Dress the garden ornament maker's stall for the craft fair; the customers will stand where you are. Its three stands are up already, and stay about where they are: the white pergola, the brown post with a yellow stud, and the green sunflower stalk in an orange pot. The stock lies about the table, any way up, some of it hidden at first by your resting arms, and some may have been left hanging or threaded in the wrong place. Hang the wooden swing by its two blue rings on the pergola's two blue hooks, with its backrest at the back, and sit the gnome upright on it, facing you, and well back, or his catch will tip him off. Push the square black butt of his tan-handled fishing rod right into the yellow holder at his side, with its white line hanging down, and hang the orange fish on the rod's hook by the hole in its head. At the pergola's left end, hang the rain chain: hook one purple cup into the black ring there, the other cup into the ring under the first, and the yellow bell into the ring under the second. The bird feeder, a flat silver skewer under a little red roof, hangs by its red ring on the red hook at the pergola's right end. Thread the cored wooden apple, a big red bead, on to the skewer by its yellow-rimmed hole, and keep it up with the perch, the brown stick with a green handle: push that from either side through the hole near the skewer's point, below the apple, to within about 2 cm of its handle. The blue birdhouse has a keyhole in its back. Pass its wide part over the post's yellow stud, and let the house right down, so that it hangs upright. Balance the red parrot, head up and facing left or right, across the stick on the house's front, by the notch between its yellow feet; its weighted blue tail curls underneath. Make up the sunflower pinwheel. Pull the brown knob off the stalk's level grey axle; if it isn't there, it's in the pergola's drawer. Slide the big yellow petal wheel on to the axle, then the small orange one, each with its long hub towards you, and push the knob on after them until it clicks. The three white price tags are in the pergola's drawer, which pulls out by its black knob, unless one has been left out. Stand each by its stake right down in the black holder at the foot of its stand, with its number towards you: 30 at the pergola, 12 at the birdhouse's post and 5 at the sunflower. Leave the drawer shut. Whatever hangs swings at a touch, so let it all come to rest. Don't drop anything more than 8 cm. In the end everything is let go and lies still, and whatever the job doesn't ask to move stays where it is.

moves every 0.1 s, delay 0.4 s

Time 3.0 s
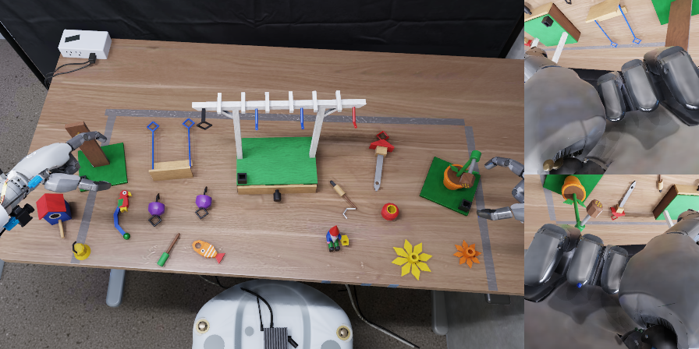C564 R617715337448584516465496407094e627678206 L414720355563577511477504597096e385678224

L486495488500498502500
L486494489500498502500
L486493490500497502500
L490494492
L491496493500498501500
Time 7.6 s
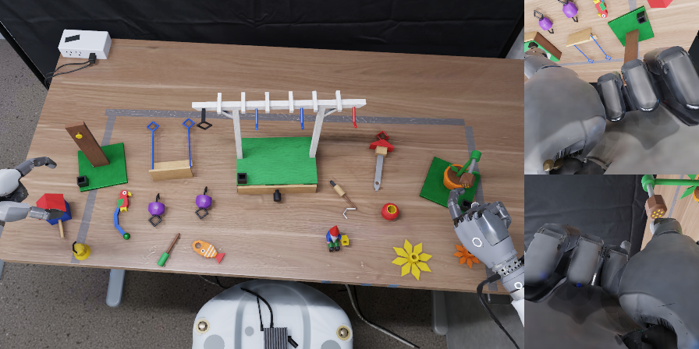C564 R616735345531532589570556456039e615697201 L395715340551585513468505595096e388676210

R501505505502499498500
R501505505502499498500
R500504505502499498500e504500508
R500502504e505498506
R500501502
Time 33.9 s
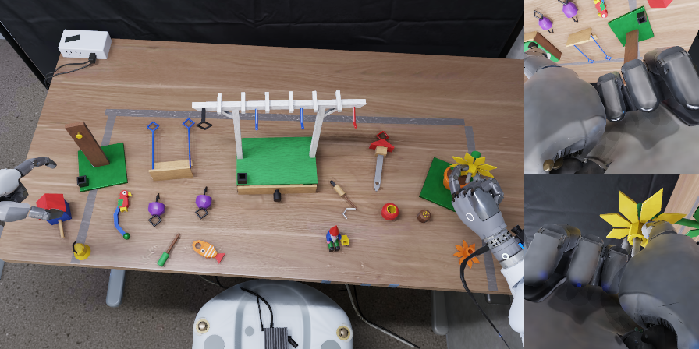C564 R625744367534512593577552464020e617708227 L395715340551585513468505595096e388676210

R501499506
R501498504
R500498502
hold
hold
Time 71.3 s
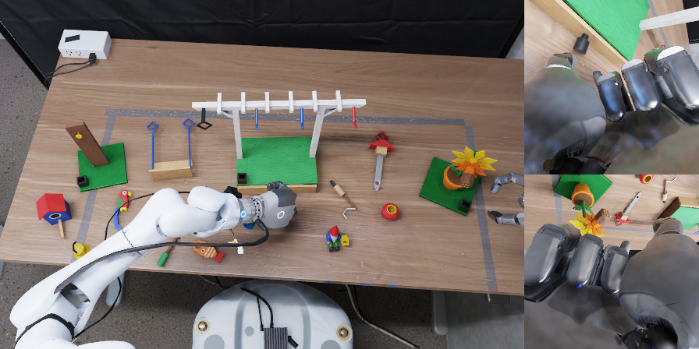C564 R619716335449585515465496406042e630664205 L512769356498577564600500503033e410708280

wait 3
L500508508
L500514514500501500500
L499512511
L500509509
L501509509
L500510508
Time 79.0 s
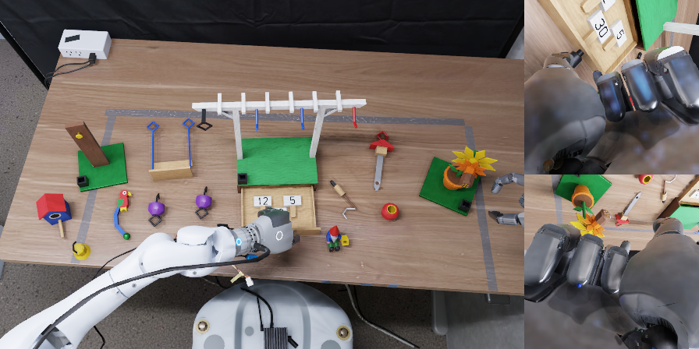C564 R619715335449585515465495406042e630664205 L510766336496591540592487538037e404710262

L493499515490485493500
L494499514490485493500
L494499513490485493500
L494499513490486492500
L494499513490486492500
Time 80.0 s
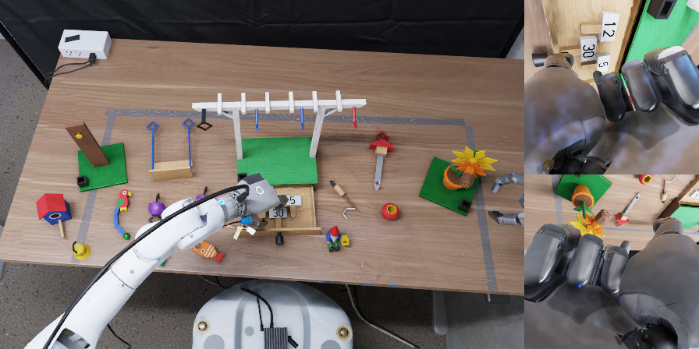C564 R619715335449585515465495406042e630664205 L506764350509599506557490581037e412717259

L497505507493490495500
L500509503496495497500
L501510501497497498500
L501509501497497499500
L501508500498498499500
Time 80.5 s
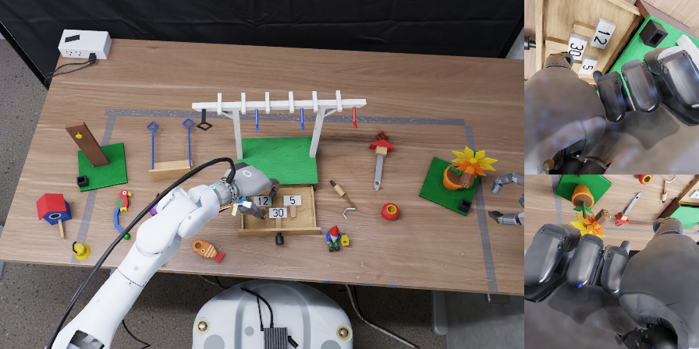C564 R619715335449585515465495406043e630664205 L504764356521598493537499593037e418721259

L501508501498498499500
L500507501
L500504500
hold
hold
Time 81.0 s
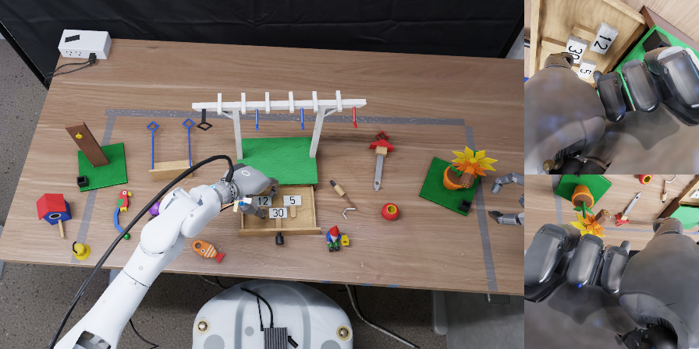C564 R619715335449585515465495406043e630664205 L505768357524597491533501595037e420722259

hold
L500503500
L501506499
L502508498
L502509497
L502510497
L502510497
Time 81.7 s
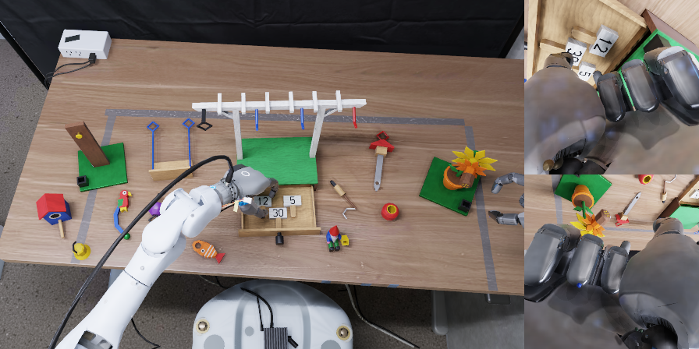C564 R619715335449585515465495406043e630664205 L505769357524597490532502595037e420722258

L502509497
L501506497
L501506497
L502508497
L502510497
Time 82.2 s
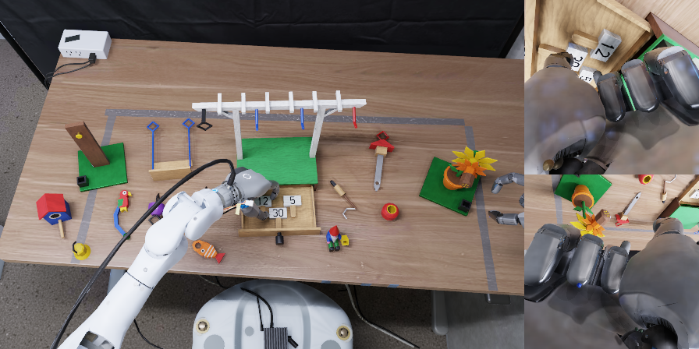C564 R619715335449585515465495406043e630664205 L506773357524597490532502595037e421723258

L502510496
L502509497
L503509497
L503509497
L502506497
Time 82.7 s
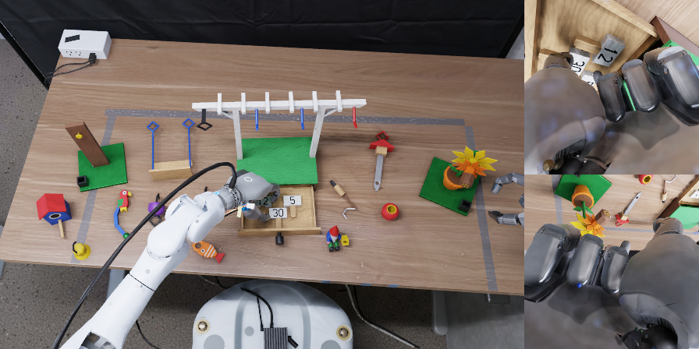C564 R619715335449585515465495406043e630664205 L506776356524597490532501595037e422723258

L501505498
L501505498
L501506498
L501505498
L501505498
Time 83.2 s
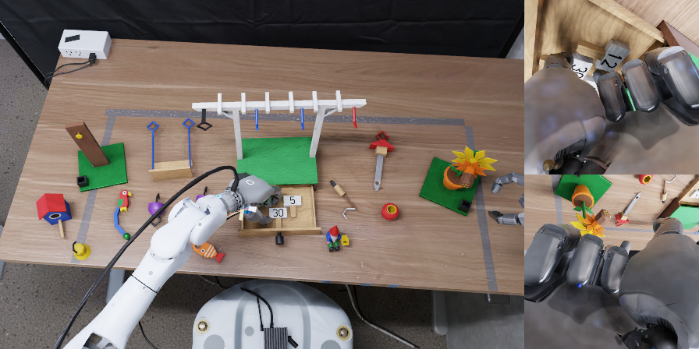C564 R619715335449585515465495406043e630664205 L507779356524597490532502595037e423724257

L501505498
L501504498
L501503498
L501502498
L501502497
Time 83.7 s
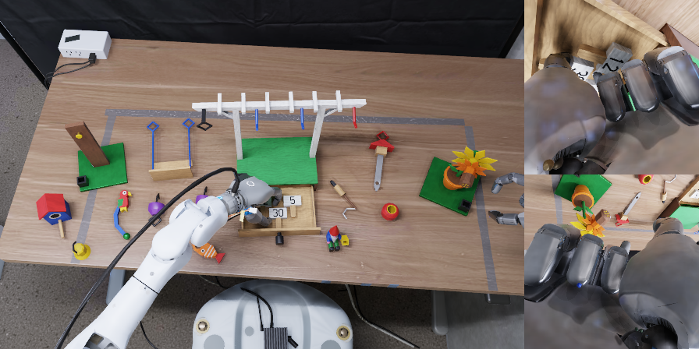C564 R619715335449585515465495406043e630664205 L508781356524597490532502595037e423724257

L500502497
L500502497
L500502497
L500502497
L500502498500500500462
L500502498500500500462
L499502499500500500477
L499502499500500500477
L499502499499500500477
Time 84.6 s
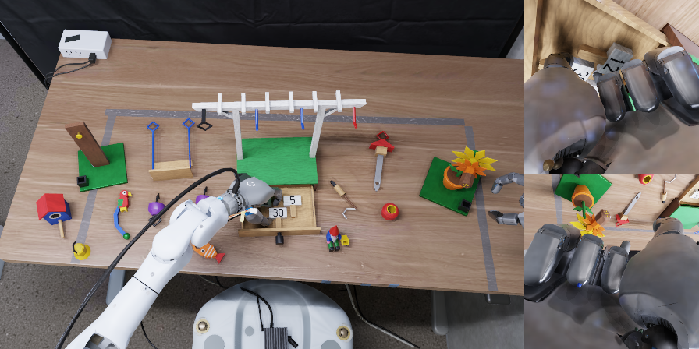C564 R619715335449585515465495406043e630664205 L508781356524597491532501595031e423724257

L499502499
L499502499
hold
hold
hold
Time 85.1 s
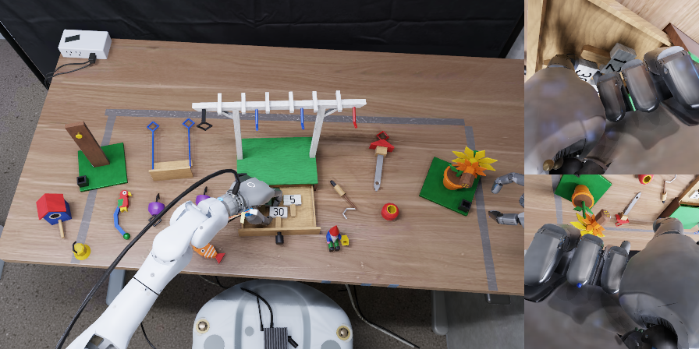C564 R619715335449585515465495406043e630664205 L508781356525596491532501595026e423724257

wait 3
R500500500500500500484 L499487499
R500500500500500500484 L499472498
R501500500500500500493 L500458501
L500469503
L500475502508502500490
L499476498513504502490
L500475496517506502490
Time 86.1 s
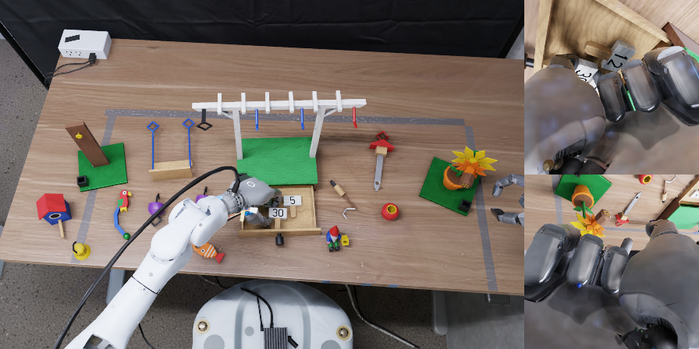C564 R619715335449585515465495406027e630664205 L508774354523597488532504595026e422723256

L500480495517507502490
L499484494517508502490
L499483494518508502490
L499483493518507503490
L499484493517507503490
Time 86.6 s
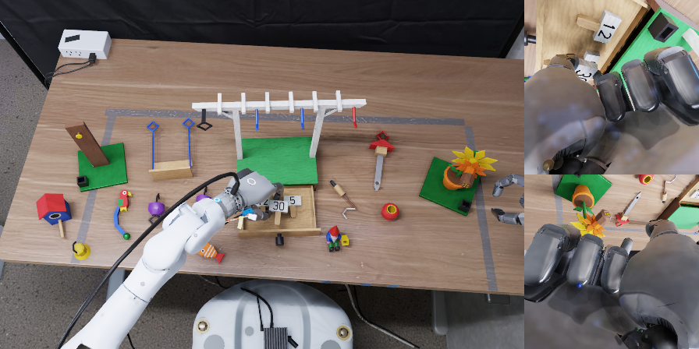C564 R619715335449585515465495406027e630664205 L508763353521597507539484591026e417721252

L500483492517508502490
L499483493518508502490
L500484493517507502490
L500485493517507502490
R485502499503500505500 L499485494515506502490
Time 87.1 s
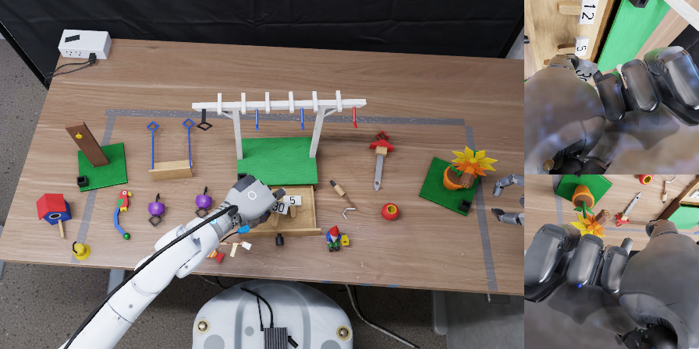C564 R619715335449585515465495406027e630664205 L507757351520592532550462578026e410717245

R470505497505500510500 L499487495513506502490
R464509494505499512500 L500487497512505501490
R464509494505499512500 L499487497512505501490
R464509495505499512500 L499488497512505502490
R464509495504499512500 L498488497512504502490
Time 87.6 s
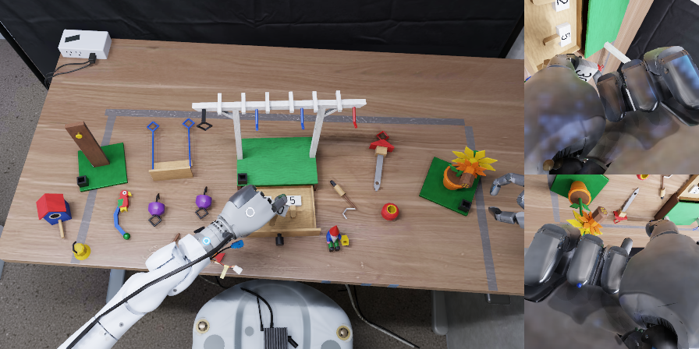C564 R616715336446582518465497406027e629665204 L507750347523581554560444557026e404712239

R464508495505500512500 L499488497512504501490
R463508495505500512500 L499488497512505501490
R464509495505499511500 L499489497512505501490e493493502
R464509495505499511500 L499489498512505502490
R463509495505499512500 L500489496512505502490
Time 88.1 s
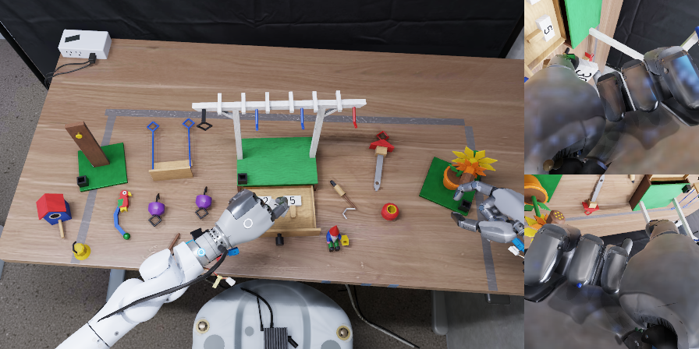C564 R598719334431568524467500406027e627671201 L507745345526568568566436539026e401709237

R463509495505499512500e493524502 L500487498512505501490
R463508496505499512500e491527503 L499488497512505501490
R463507497505500513500 L499489497512505502490
R464507497505499512500 L499488497512505502490
R464508496505499512500 L500488497512505501490
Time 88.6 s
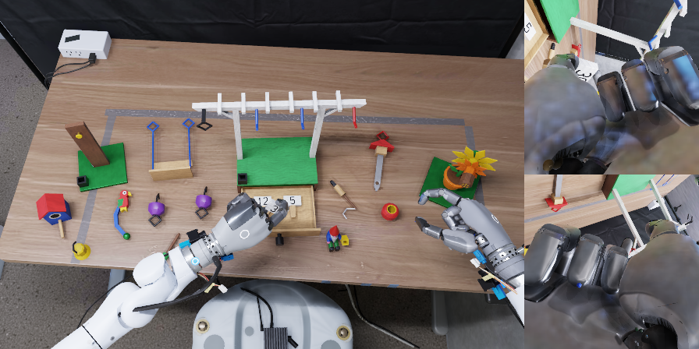C564 R581722333419550530467503406027e625678202 L506740343531554578570431519026e399707237

R464508497505500512500 L500487498512505501490
R464508497505500512500 L500487498512505501490
R464506497506499512500 L499486499513505501490
R463506498506499513500 L499487499513505502490
R464506499505500512500 L500486499512504501490
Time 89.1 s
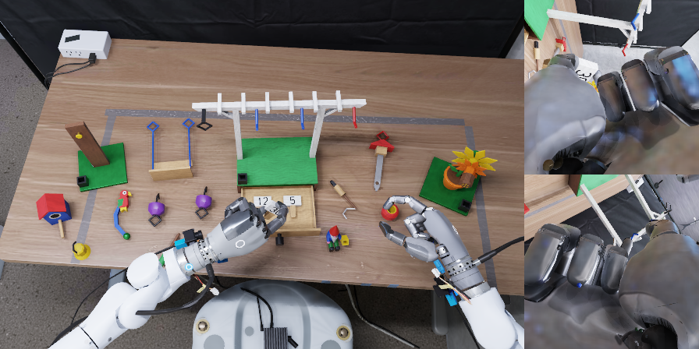C564 R562726332410528533467507406027e619693205 L506735341538536585573431496026e398706237

R464506500505500513500 L500484498513505501490
R465504500506500513500 L500484498514506501490
R471504501505500511500 L499487500512505501490
R477502504502500506500 L500491502507502500490
R481501506 L500494502
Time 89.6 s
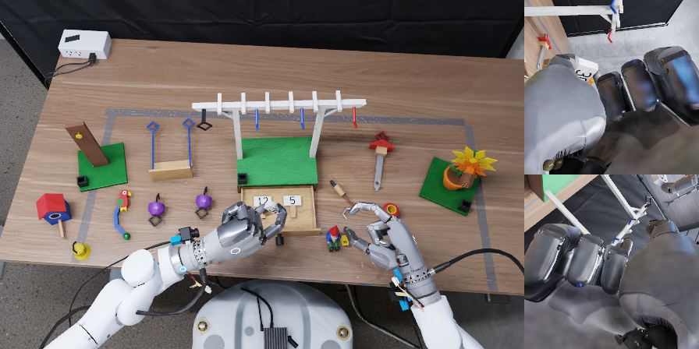C564 R544729330406506534467510406027e608709209 L506730339545519587573436476026e399707239

R483499504 L501495501e495495506
R485497503 L501495501e494494507
R488498503 L501496500
R490498502 L501496501
R492498502 L500496501
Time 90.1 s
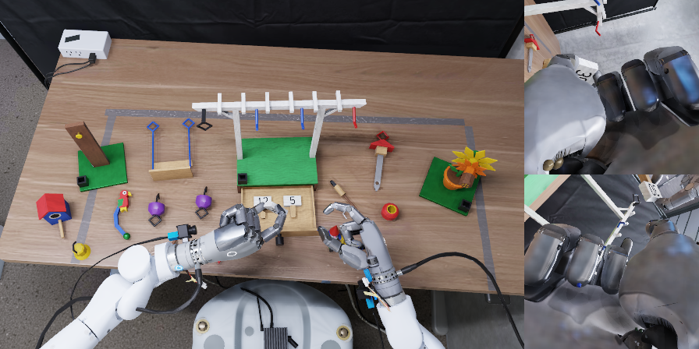C564 R534731332406496534466511407027e598719213 L505728338548511587572439467026e399708240

R492498502 L500497501
R492499502
R492499502
R495499501
R498498501 Le496496503
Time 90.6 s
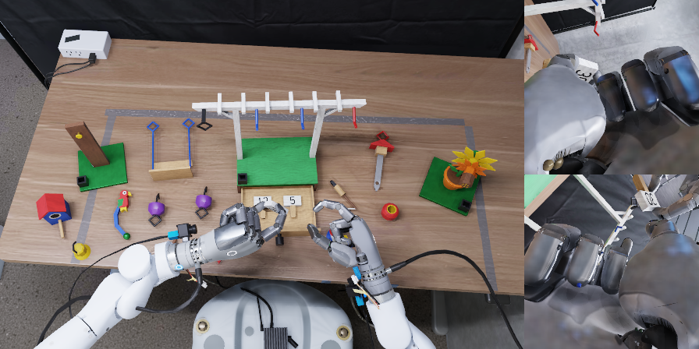C564 R529730333406496534466511407027e596720213 L506728339549510587572440467026e398707242

Le496496503
hold
hold
hold
R493501502501500502500
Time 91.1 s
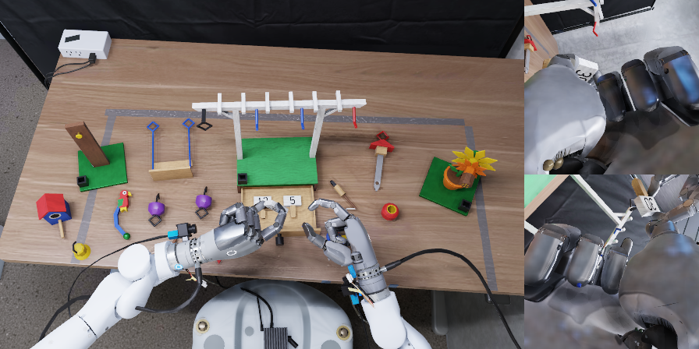C564 R527730334406496534466511407027e594721214 L506727339549510587572439466026e398706243

R485502504501500504500
R480503505500499505500
R480503505500499505500
R488502503
R490500503
R491499503
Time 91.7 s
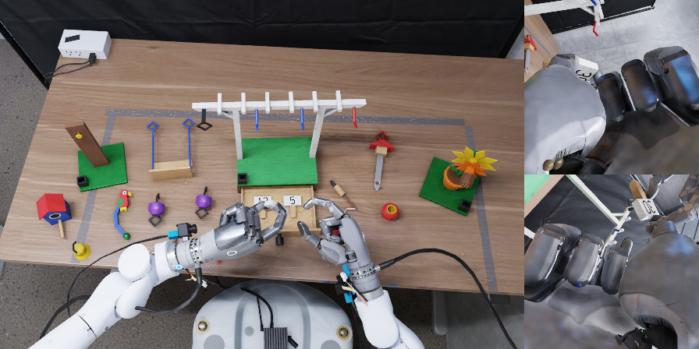C564 R522731335406491533466510407027e591723216 L506727339549510587572439466026e397706243

R489499503
R490498503
R492498503
R492498502
R492499502
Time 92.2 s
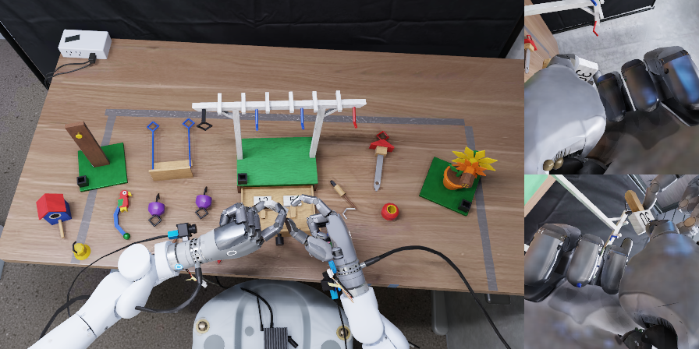C564 R516731337406489533466509406027e586726219 L506727339549510587572439466025e397706243

R492499502
R495499502
R498500501
hold
hold
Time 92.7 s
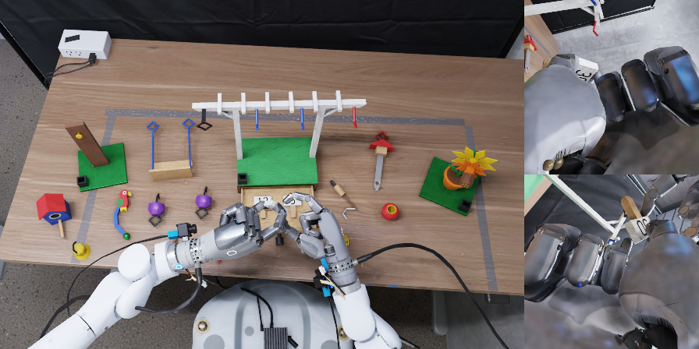C564 R513730338406489533466510406027e584727219 L506727339549510587572439466025e397706243

hold
R499500500500500500473
R500500500500500500473
R500500500500500500495
R500500500500500500495
R500500500500500500495
